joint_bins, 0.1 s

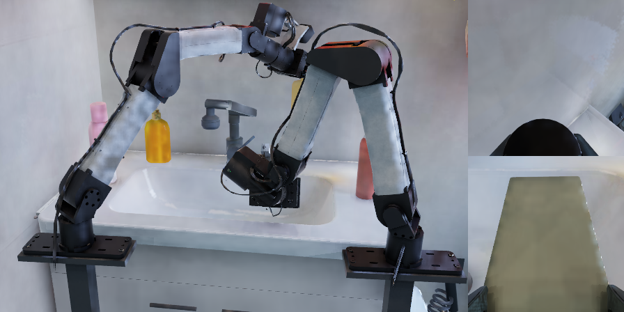R joints 69 106 35 11 62 55, 250 -76 165, 91 -10 -40, -10 -99 3, 65. L joints -42 133 132 -24 3 1, 489 -141 404, 64 -65 -42, -71 -70 0, 31. Camera -853 -76 659, 93 9 -35, 9 -100 0

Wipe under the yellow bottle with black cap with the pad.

110 130 126 149 115 108 66 128 128 128 128 128 128 0
